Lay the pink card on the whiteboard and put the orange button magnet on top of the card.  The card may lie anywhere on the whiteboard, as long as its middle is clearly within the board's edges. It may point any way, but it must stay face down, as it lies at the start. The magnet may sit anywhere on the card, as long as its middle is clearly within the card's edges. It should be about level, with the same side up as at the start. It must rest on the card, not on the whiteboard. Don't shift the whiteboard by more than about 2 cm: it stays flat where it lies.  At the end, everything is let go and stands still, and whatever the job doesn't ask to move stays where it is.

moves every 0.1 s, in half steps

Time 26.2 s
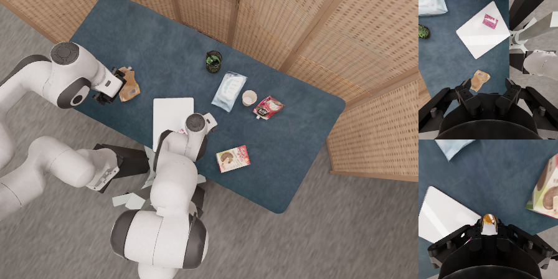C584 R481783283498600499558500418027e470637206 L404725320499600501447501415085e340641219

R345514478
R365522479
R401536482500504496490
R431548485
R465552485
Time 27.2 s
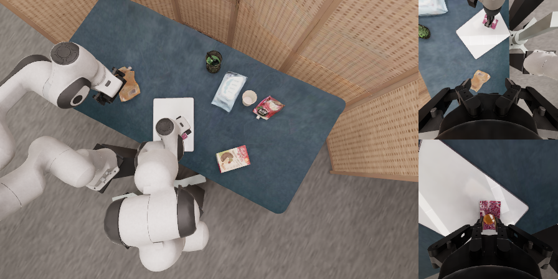C584 R455795281499600499558500418027e465640216 L404725320499600501447501415085e340641219

R506502496
R506498494
R507496492
R505496492
R503496492
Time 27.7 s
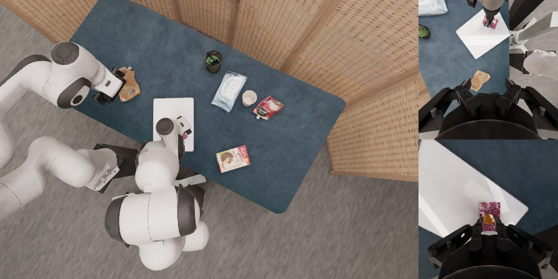C584 R456795282500600499557500418027e465641217 L404725320499600501447501415085e340641219

R501496492
R501496492
R501496492
R500496494
R502496496
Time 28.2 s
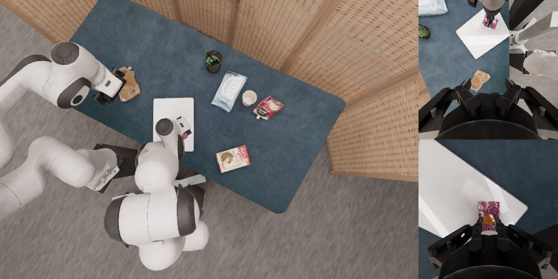C584 R456795281500600499556499417027e465640217 L404725320499600501447501415085e340641219

R502496498
R502496500
hold
hold
hold
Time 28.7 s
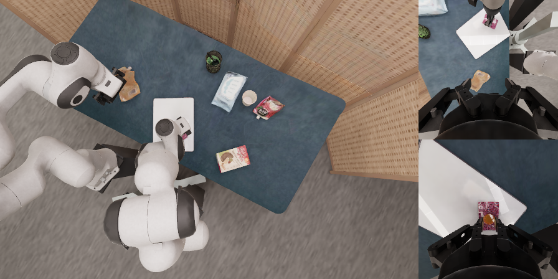C584 R456795281500600499557499417027e465640216 L404725320499600501447501415085e340641219

hold
R500506498
R500512498
R500514500
R500516502
R498516504502502500514
R498516504502502502507
R496514504500502502525
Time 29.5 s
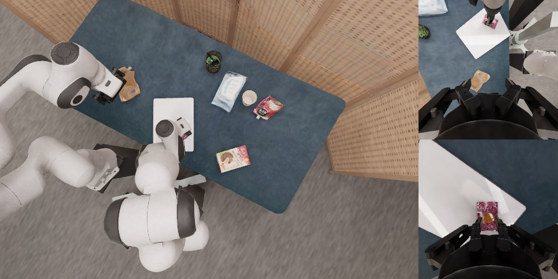C584 R456795280500600500557500418036e465640216 L404725320499600501447501415085e340641219

R496512504500500502518
R498506504500500502514
R498500504500500502505
R498480504
R498460504
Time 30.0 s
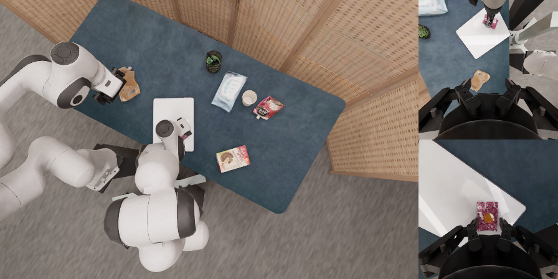C584 R456795280500600500556500417052e465640215 L404725320499600501447501415085e340641219

R498428504
R498400500
R500390498
R502388496
R503412492
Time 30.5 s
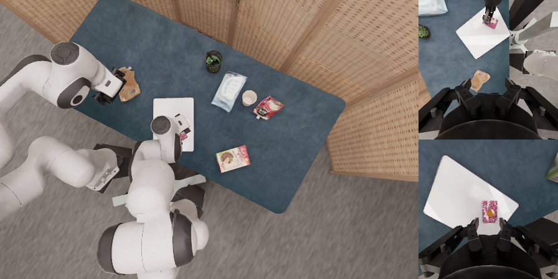C584 R456780282501600501555500417052e464635201 L404725320499600501447501415085e340641219

R501436490
R499464488
R499484488
R499494488496498502500
R499498490496498502500
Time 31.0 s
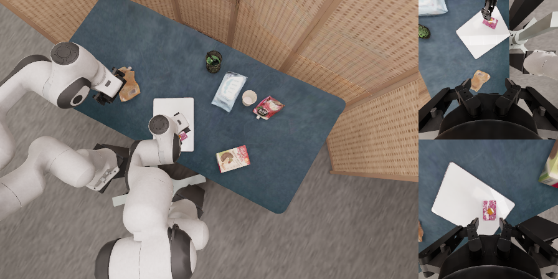C584 R456774282501600502555501417052e463634194 L404725320499600501447501415085e340641219

R499498490
R499496492
R498496494
R500496496
R500496498
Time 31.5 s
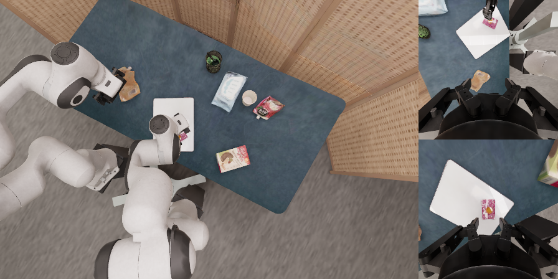C584 R456774281500600500556500417052e463634194 L404725320499600501447500415085e340641219

hold
hold
hold
hold
hold
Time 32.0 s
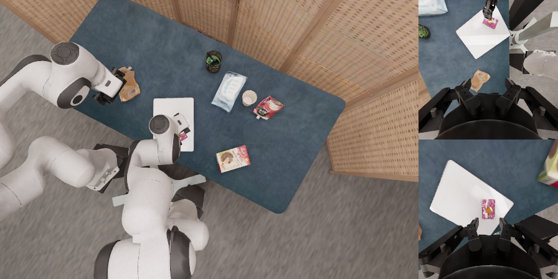C584 R456773281500600500556500417052e463634193 L404725320499600501447500415085e340641219

hold
hold
hold
hold
hold
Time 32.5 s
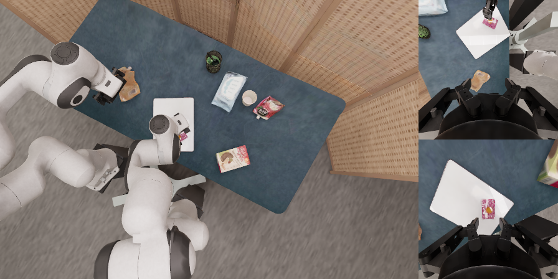C584 R456773281500600500556500417052e463634193 L404725320499600501447500415085e340641219

hold
hold
hold
hold
hold
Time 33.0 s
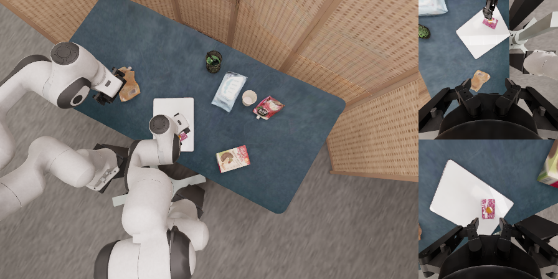C584 R456773281500600500556500417052e463634193 L404725320499600501447500415085e340641219

done
